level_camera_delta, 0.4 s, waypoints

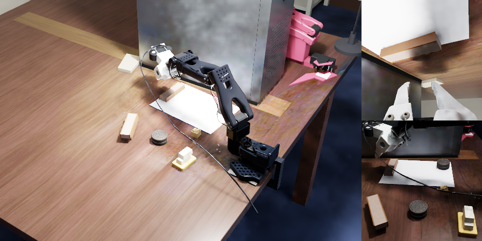R -46 773 1196, -31 74 60, -88 0 -47, 29. Camera 833, 0 62 79, 100 0 0

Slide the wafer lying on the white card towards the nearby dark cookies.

R503507510501502501501
